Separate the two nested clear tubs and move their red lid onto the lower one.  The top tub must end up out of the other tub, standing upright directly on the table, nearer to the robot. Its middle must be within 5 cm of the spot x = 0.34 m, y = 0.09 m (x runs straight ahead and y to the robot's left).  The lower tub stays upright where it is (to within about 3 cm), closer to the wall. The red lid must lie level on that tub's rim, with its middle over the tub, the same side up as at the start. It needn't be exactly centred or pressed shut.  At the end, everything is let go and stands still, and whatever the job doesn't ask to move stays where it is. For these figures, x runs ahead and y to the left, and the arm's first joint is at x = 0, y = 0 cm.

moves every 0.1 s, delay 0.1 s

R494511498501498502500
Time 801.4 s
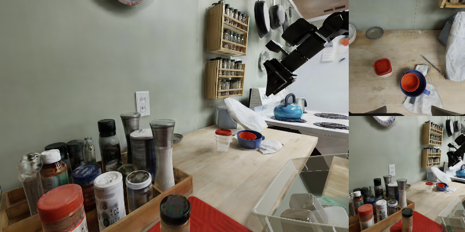C512 R593512405451568555573498568074

R488522496503496503500
R482536493504495505500
R479547491503494504500
R479544494503494505500
R478540497504494507500
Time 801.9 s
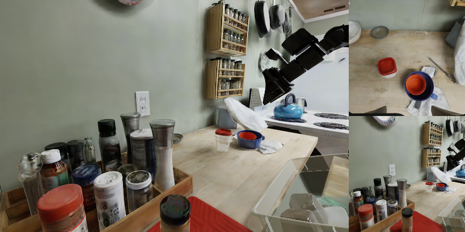C512 R589521403446564554570498572074

R476536497506494508500
R474537495507493509500
R480526496505495507500
R480527497505495508500
R477530498505495508500
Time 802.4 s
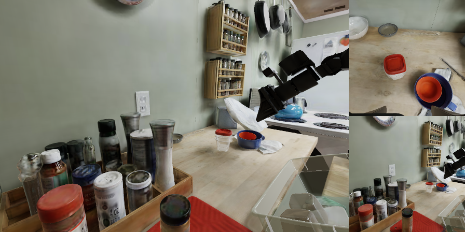C512 R582534401438557554565498576074

R475543495504493507500
R472549496502493505500
R472545501502493505500
R473534504503494506500
R476522506503495505500
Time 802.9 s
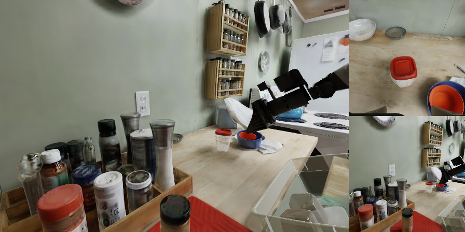C512 R572547402430549552560499580074

R480516506503496504500
R484514505502496502500
R486513505501496501500
R489512503500497500500
R489510504
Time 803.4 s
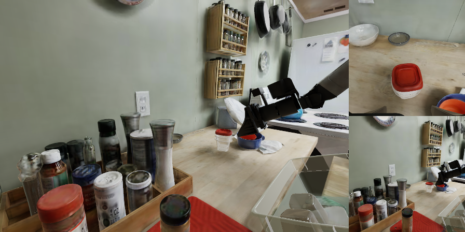C512 R566550405426543552557500582074

R490509504
R490510504
R491512503499498498500
R493514502498498497500
R496514500498498497500
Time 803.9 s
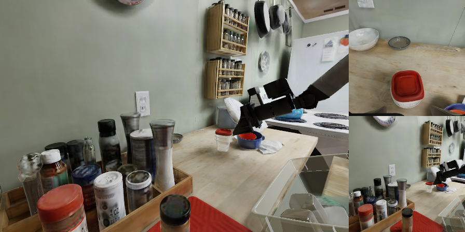C512 R562549407425541552557500582074

R498514498498498497500
R499514497498498497500
R499514497498498497500
R499514498498498497500
R500513498498499497500
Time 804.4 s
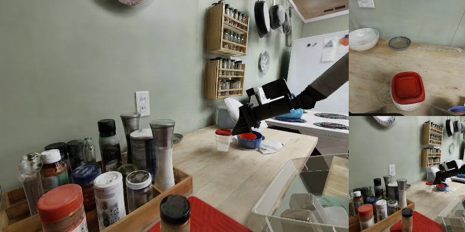C512 R561550408425541552556500583074

R500508498
R500502499
hold
hold
R495506502
R490510505
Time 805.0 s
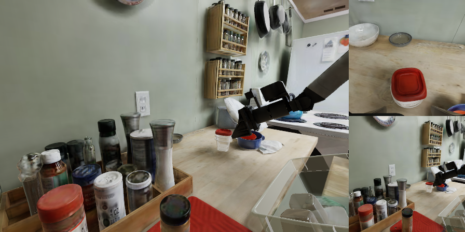C512 R561553407425543550556500583074

R491510505
R491507506
R491501508
R489498509
R490499508
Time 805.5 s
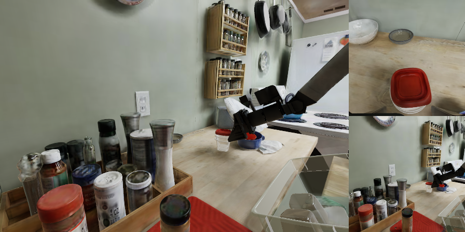C512 R558557409426545549555500583074

R494500506
R495501506
R494501506
R493501507
R495501505
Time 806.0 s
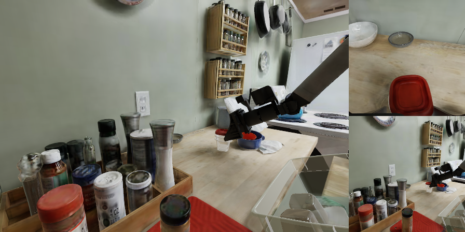C512 R555557411425544550555500583074

R498501503
hold
hold
hold
hold
R501501501500500500495
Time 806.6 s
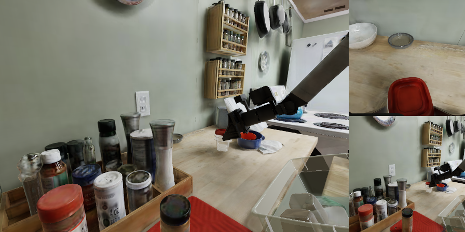C512 R554557412425544550555500583074

R501501501500500500495
R501501500500500500490
R501501500500501500495
R501501500500500500490
R501501500500500500495
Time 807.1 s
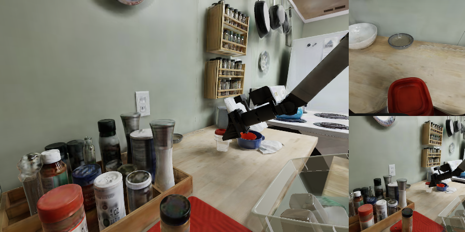C512 R553557412425543550555500583070

R501501500500500500495
R502495500500500500495
R502490499500500500505
R503481499
R504472498
R505461498
R505451497
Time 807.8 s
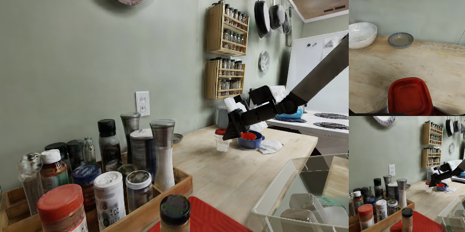C512 R554556412425545549555500583070

R504451498
R505457498
R506473497
R507486496
R507490496
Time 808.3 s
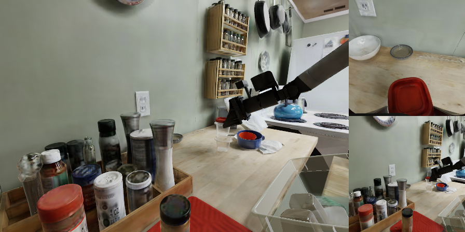C512 R553544412424542550555500583070

R506489497
R504486498
R504485498
R503485499
R501487500
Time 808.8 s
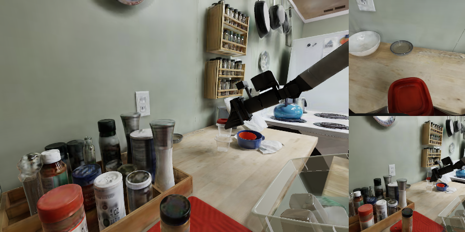C512 R555544411425545549555500583070

R499492501
hold
R501503500
R501504500
R500503500
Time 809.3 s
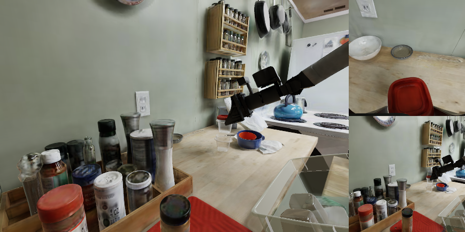C512 R555540411425543550555500583070

R500502500
R500502500
R500502500
R500502500
R500502500
R500502500
R508496492
R517489483
R528489474
R535493467
R534502466
R535514465497500497500
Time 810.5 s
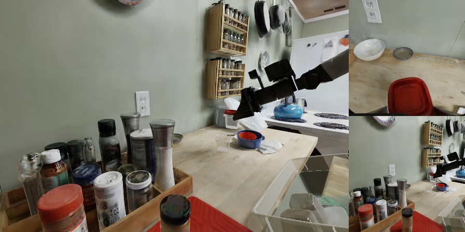C512 R562534405423539550555499584070

R536520466496501496500
R538523465497502496500
R528518475497502496500
R524526479497502497500
R523535482497503497500
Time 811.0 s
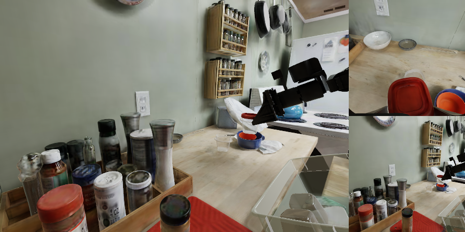C512 R573535393423540549553498585070

R523541482497503497500
R515540487498502499500
R505530496500503503500
R500524501501503505500
R498522502501503504500
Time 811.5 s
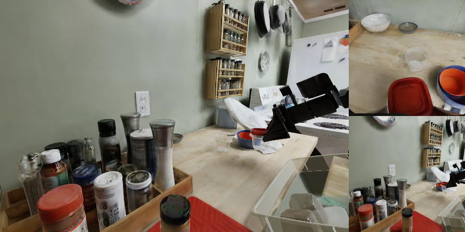C512 R580550387425546548553498585070

R498521501501502503500
R498517501501502503500
R499515501500502503500
R500512501500502503500
R500513500500502502500
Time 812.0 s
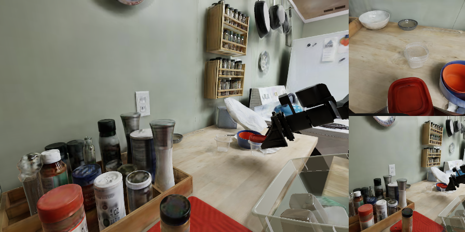C512 R580556388425544549553498584070

R501514500
R502516499
R503516498
R503513498
R503510498
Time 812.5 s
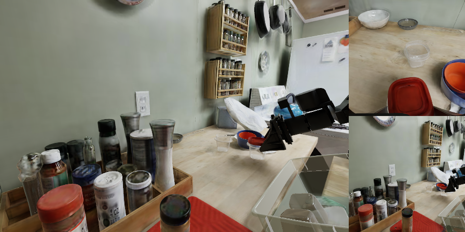C512 R579559388424543549553498584070

R503508498
R503508498
R504509498
R504510497
R504509497
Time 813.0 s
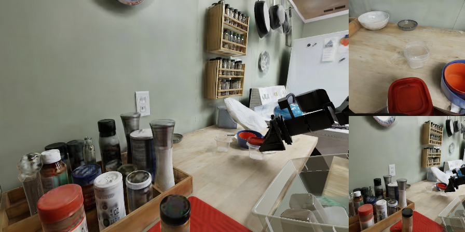C512 R579559388424542549554498584070

R503505499
R501501501
hold
hold
hold
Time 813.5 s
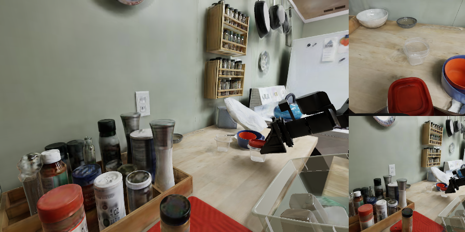C512 R580561388425543550555499584070

hold
R501501500500500500514
R500501500500500500506
R500500499
hold
hold
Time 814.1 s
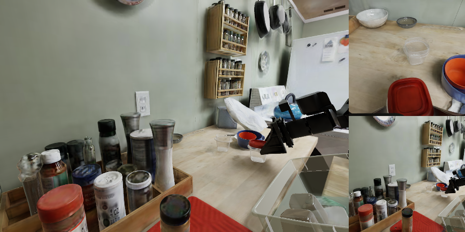C512 R580561388425543550555499584074

hold
R501504500
R501508500
R502508499
R503506497
R503496498500498501500
R503489498501497501500
R502481498501494501500
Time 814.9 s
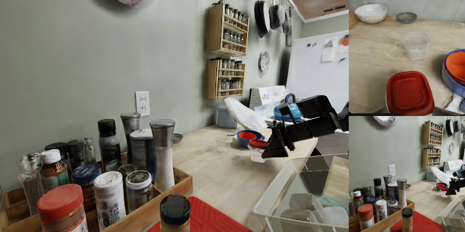C512 R581563387425544550555499584074

R501478498500492500500
R498485499499491499500
R493490500499491498500
R490492501500492498500
R488492502500492499500
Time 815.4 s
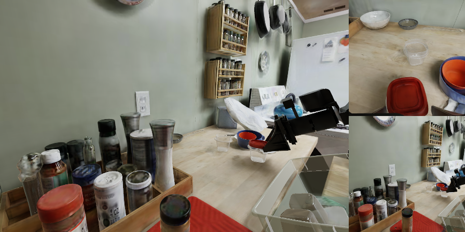C512 R581558388422542547552500586074

R490494502500494499500
R493496501500495498500
R495496500500496498500
R495496501500496499500
R495495501500496499500
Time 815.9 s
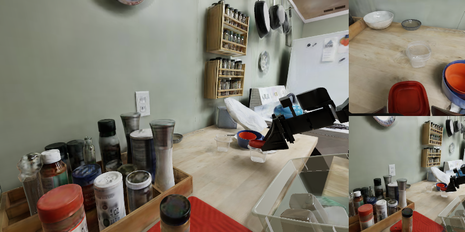C512 R580558388421543545549500587074

R495495501500496499500
R496495501
R498498500
R500502499
R501502499
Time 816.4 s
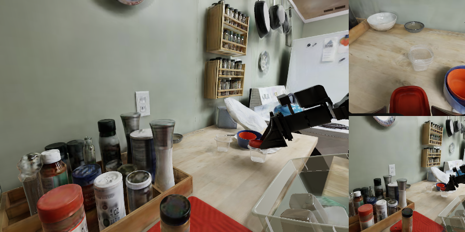C512 R578556388420543542546500589074

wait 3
R500498501
R500498501
hold
hold
R499499501501501501495
R499499501501501501495
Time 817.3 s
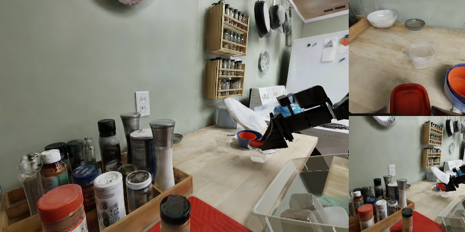C512 R579557388420544541546500589073

R499499501501501501490
R499499500501501501490
R499499500501500501495
R499499500501500501490
R500499501501501501495
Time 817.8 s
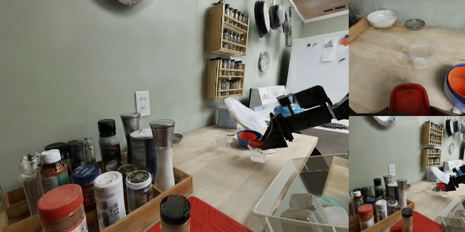C512 R579557388420544541546500589067

R500499500500500500495
R501495500500501500495
R501489500500501500505
R500483500
R498476502
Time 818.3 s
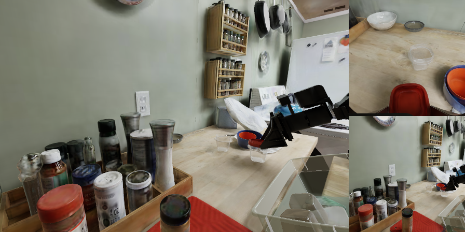C512 R579556388420543542546500589067

R498480501
R500489500
R503499497497500497500
R504503496497500497500
R503500497498500498500
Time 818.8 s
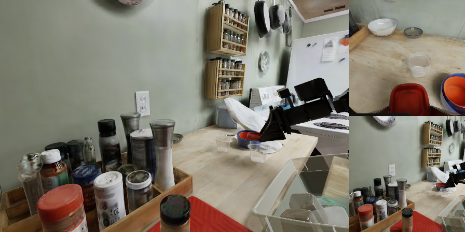C512 R578550389420541543547499588067

R502498498
R501497498
R500495499
R499497500
hold
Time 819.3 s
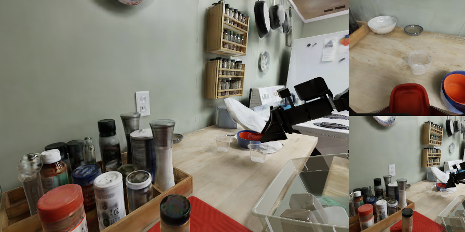C512 R578550389420543542547499588067

hold
hold
R491493508500498500500
R483486517500497500500
R473486526500495500500
R470495530499494499500
